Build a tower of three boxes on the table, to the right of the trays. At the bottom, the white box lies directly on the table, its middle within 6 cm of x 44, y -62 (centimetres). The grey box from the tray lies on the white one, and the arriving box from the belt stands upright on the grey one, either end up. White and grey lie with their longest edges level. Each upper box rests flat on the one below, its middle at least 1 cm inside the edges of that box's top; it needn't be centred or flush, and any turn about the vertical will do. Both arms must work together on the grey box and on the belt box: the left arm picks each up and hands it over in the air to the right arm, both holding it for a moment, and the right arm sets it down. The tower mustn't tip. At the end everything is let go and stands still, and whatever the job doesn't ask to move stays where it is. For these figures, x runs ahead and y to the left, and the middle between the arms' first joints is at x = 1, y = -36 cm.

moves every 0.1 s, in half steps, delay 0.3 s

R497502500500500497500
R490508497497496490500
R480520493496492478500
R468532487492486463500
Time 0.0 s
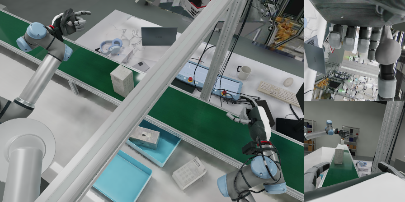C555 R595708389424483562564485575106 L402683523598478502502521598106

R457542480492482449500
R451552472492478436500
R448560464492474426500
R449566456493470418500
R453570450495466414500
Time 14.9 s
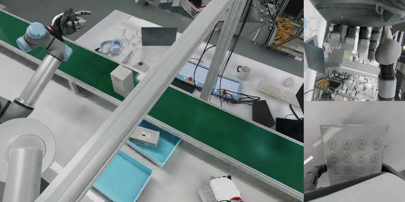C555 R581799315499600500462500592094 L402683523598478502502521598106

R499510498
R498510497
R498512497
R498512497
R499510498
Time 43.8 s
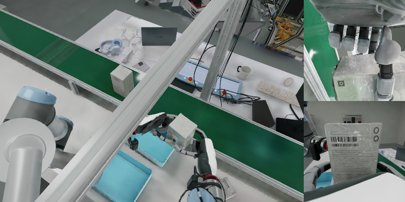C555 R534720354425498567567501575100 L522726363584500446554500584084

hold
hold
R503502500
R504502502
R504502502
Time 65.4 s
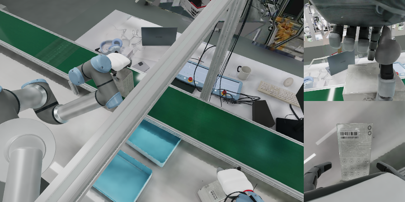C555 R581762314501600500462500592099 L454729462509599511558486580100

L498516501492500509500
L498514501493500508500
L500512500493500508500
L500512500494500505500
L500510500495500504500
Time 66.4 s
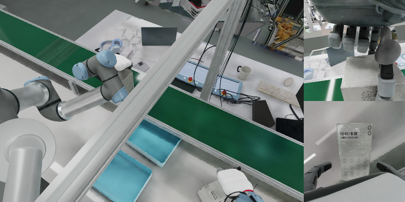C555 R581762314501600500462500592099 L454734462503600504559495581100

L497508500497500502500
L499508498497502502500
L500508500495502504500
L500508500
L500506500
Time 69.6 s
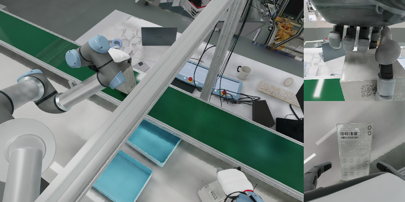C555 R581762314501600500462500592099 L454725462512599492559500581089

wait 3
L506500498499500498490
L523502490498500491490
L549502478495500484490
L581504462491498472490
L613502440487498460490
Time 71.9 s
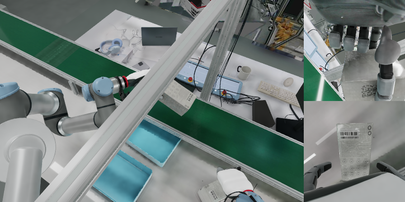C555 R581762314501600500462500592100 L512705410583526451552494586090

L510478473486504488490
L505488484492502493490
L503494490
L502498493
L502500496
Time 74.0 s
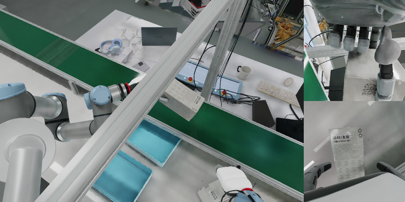C555 R578761317492600502470495595100 L516696399584500446554500584090

R436450591515542566500
R435442596516544571500
R434432602516544575500
R437422605519546578500
R441414607520544583500
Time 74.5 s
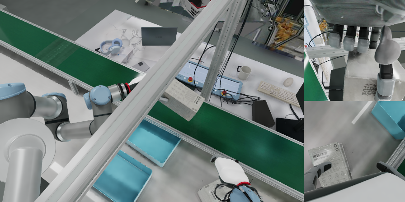C555 R570756328466593513492483598100 L516696399584500446554500584090

R445406609521544584500
R451398607522542586500
R458392604523540588500
R465388599523538588500
R473386593525536586500
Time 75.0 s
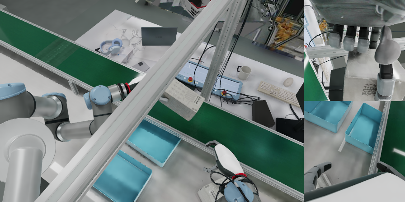C555 R560744344437570533524477594100 L516696399584500446554500584090

R482386586524532585500
R489390578524530582500
R496394571523526580500
R502400563521524574500
R506408555522520569500
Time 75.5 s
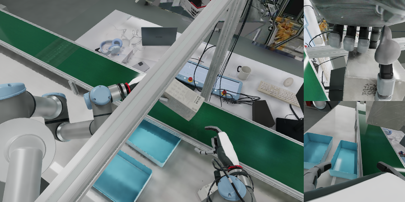C555 R555728359422532553551483584100 L516696399584500446554500584090

R509416546520518563500
R510426537518516554500
R510438530515512546500
R510452523512510536500
R508466517508506527500
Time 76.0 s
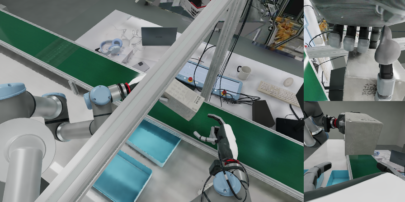C555 R556713368424496565565496576100 L516696399584500446554500584090

R503478510505504516500
R502488506503502510500
R500494503
hold
hold
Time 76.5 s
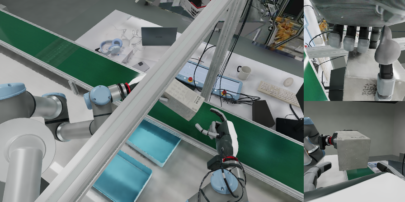C555 R557706371429479568568504573100 L516696399584500446554500584090

hold
hold
hold
hold
hold
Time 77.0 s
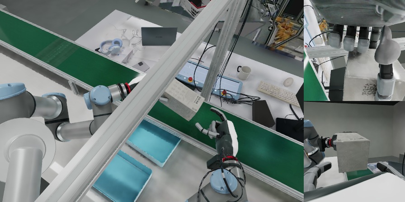C555 R557706371430477568569505573100 L516696399584500446554500584090

R494498505
R486496508
R480494513
R476494515
R476494515
R476494515
R478494514
R480494513
R478494514
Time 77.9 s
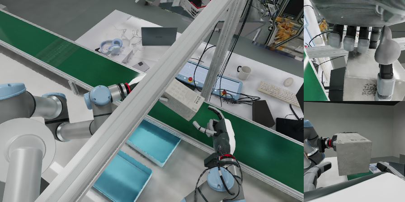C555 R554705373430477568569505573100 L516696399584500446554500584090

R476494515
R483496518
R492498519
R500498520
R506498521
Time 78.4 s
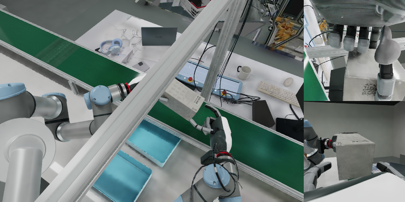C555 R551704375430477568569505573100 L516696399584500446554500584090

R503496520502496499500
R497494520502492499500
R490494517503488498500
R490494513503488498500
R488494511503488498500
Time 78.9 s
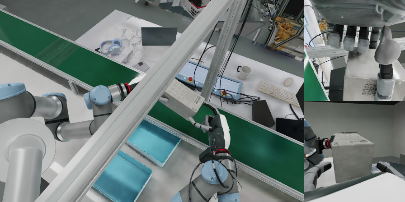C555 R550704378430477567568505573100 L516696399584500446554500584090

R490496510502488496500
R492498509500488497500
R492498509500488497500
R493498508502490499500
R493498508502490499500
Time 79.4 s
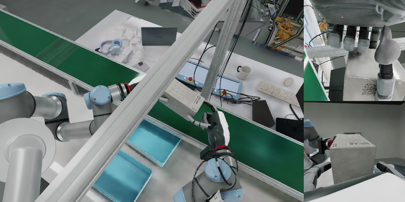C555 R548703380425477562564503577100 L516696399584500446554500584090

R495498506502492499500
R495498506502494499500
R496498505
R496498505502496499500
R496498505
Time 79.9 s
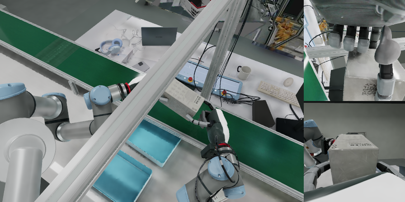C555 R546702382422477558559502581100 L516696399584500446554500584090

R496498505502496499500
R496498505502496499500
R496496505502494499500
R496496505
R496496505
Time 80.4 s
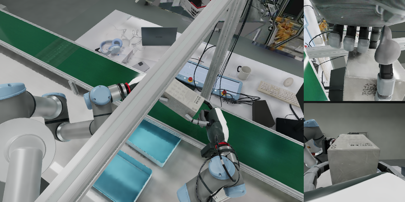C555 R545702382421477556557502582100 L516696399584500446554500584090

R496496505500496497500
R496496505
R498496504
R500498503
hold
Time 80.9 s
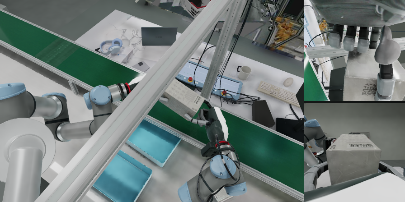C555 R544702383419477554555501583100 L516696399584500446554500584090

hold
R501498502500498500460
R501498502500498500460
R500498500500498500460
R500498500501500502460
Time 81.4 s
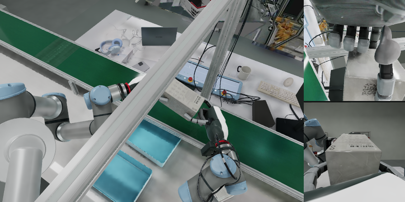C555 R543702383418477553555500584095 L516696399584500446554500584090

R500498500501500502460
R500498500501500502460
hold
hold
hold
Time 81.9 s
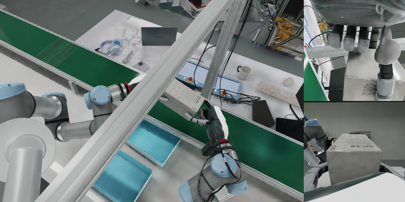C555 R543702384418478553554500584090 L516695399584500446554500584090

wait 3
L502500499500500500522
L502500499500500500522
L502500499500500500521
L502500499500500500507
hold
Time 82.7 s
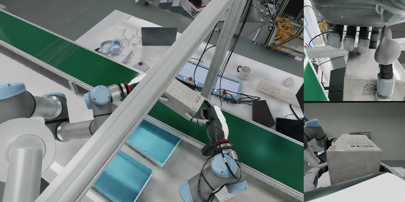C555 R543701384418477553554500584090 L516695399584500446554500584093

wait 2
L491500504
L481500512
L470500517
L472500519
L467500522
L468500524
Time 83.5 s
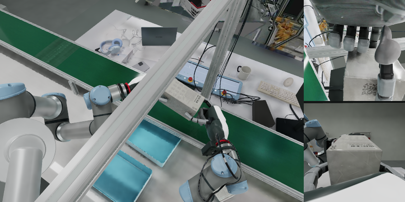C555 R544701384418477553554500584090 L516696399584500446554500584098

L468500524
L468500524
L470498523
L470498520
L472496519
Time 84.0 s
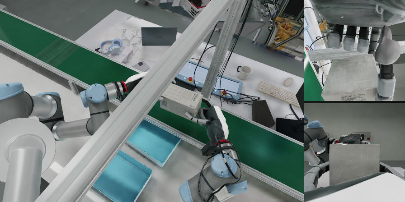C555 R543701384418477553554500584090 L511696402584500446554500584098

L475496516
L478496517
L479496516
L482498513
L479490516
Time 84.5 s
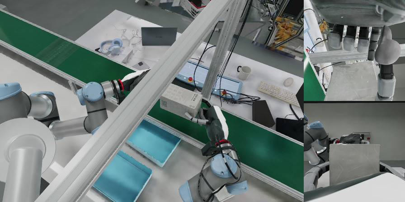C555 R543701384418477553554500584090 L508695404584500446554500584098

L476482518
L473474520
L478478517
L482484513
L489490508
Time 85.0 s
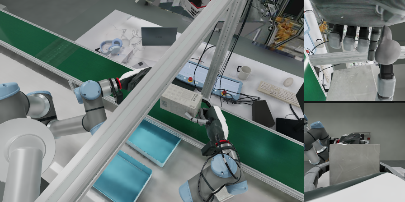C555 R543701384418477553554500584090 L505694406584500446554500584098

L492496506
L495498506
L496500505
L498500504
hold
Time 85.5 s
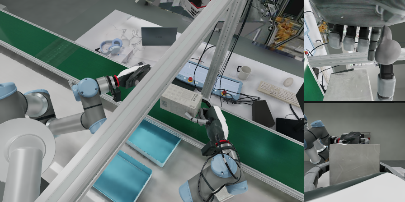C555 R543701384418477553554500584090 L503692407584500446554500584098

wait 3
R502502499499500498490
R502506493498498491490
R503512488496496481490
R507520480494492469490
R512530469490488457490
R519540456489484446490
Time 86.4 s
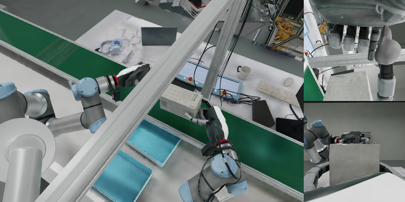C555 R543702383418478552554500584090 L502692408584500446554500584099

R527550442486480435490
R536558428486476425490
R545564414484472419490
R555568396485468414490
R564570382484462412490
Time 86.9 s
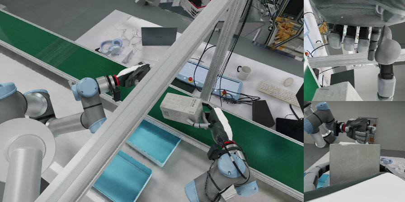C555 R545706378412500547547492588090 L503692408584500446554500584099

R573570368484460409490
R582568356483456410490
R589562345484454412490
R593554340484452415490
R593546335486450421490
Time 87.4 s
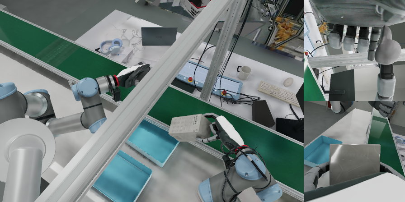C555 R553717363415543530525483595090 L503692408584500446554500584099

R592538336486450425490
R587530340488450431490
R581522349490452437490
R573516360492456446490
R563510375492460453490
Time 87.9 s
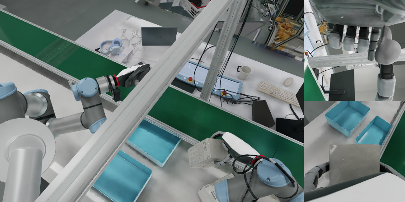C555 R566725339437578506494487599090 L503692408584500446554500584099

R552506393494464462490
R542502413496472471490
R530502437497480480490
R520500460498486487490
R513500478498492491490
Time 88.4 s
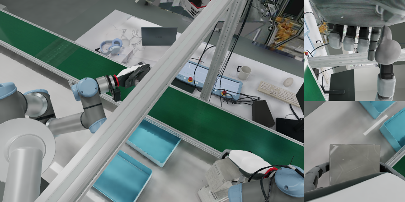C555 R577727319461592491469496595090 L503692408584500446554500584099

R506500488
R504500495
hold
hold
hold
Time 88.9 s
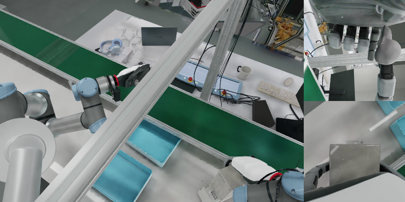C555 R580727313469594487462500593090 L503692408584500446554500584099

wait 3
R501508502501502502490
R501512502503502500490
R501518502506502501490
R500522500
R498522501506500501490
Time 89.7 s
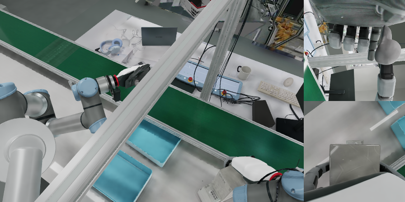C555 R580727313470594487462500592090 L503692408584500446554500584099

R498520501
R498518501504500499490
R500516500
R499516498504500499490
R499514498
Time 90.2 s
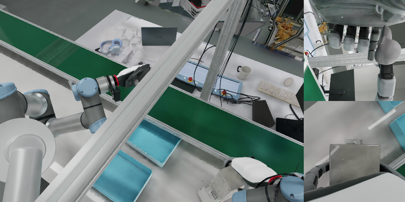C555 R580729313469595490462498593090 L503692408584500446554500584099

R499512498
R499512498
R499512498
R499512498
R499512498
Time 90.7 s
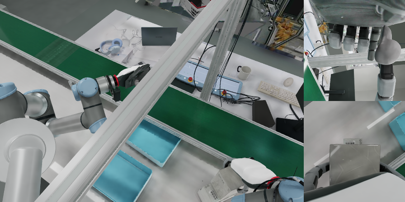C555 R580731313470595492463496593090 L503692408584500446554500584099

R499510498
R499510498
R499510498
R499512498
R499512498
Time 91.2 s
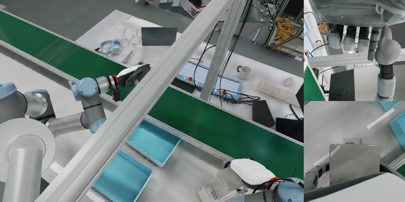C555 R580733313470595492463496593090 L503692408584500446554500584099

R499512498
R499508498
R500506500
R500504500
R500504500
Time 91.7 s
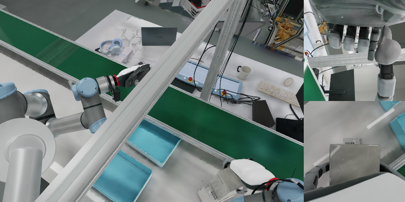C555 R580734313470595492462496593090 L503692408584500446554500584099

R499504498
hold
hold
hold
hold
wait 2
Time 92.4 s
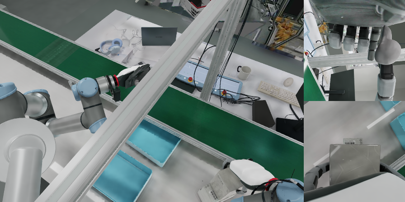C555 R580735313470595492462496593090 L503692408584500446554500584099

R500498500502500499522
R500498500502500499522
R500500500500502500521
R500500500500502500507
R500502500500500500505
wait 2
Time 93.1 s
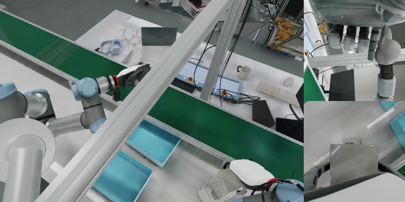C555 R580734313470595493463495593098 L503692408584500446554500584099

R504490502
R507478502
R511466502
R514460505
R514456505
R516454505
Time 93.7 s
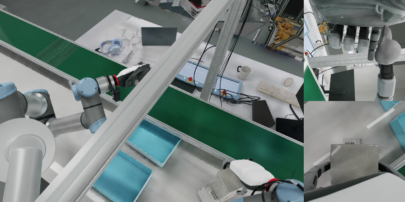C555 R580734313470595493462495593098 L503692408584500446554500584099

R516454505
R515456504
R515454504
R516454505
R516452505
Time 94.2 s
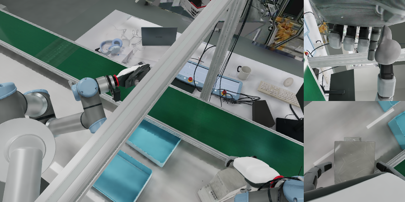C555 R582728314470595493462495593098 L503692408584500446554500584099

R516454505
R519454506
R521454504
R522454506
R524452505
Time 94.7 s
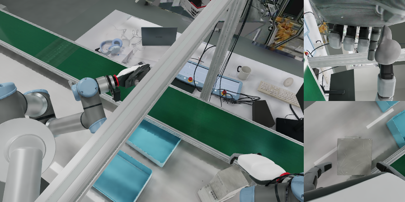C555 R585721314470595493462495593098 L503692408584500446554500584099

R522458506
R516468505
R511478504
R507486502
R504492502
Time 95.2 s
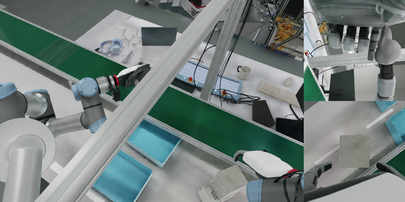C555 R588715315470595492462495593098 L503692408584500446554500584099

R501494502
hold
hold
hold
hold
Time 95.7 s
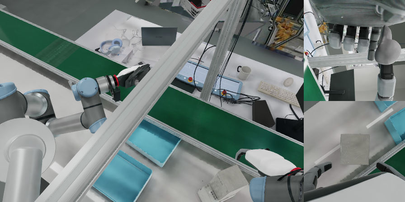C555 R589713315470595493462495593098 L503692408584500446554500584099

hold
hold
hold
hold
hold
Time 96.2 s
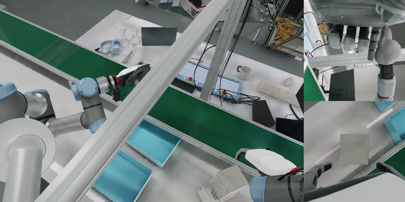C555 R589712315470595493462495593098 L503692408584500446554500584099

hold
hold
hold
hold
hold
